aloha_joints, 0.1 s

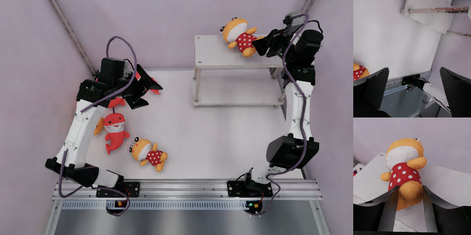R joints -14 92 104 -13 -39 6, 476 -312 442, 91 42 -2, 42 -90 -11, 41. L joints -21 82 105 -66 15 -56, 294 117 351, 57 -50 -66, 23 -67 71, 90. Camera -170 -1 958, 50 3 -86, 0 -100 -3
[-0.367, 1.438, 1.836, -1.149, 0.256, -0.974, 1.00, -0.243, 1.608, 1.815, -0.224, -0.680, 0.099, 0.45]

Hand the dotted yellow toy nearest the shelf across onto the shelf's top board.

[-0.368, 1.438, 1.833, -1.150, 0.257, -0.978, 1.00, -0.259, 1.596, 1.741, -0.142, -0.699, 0.100, 0.00]
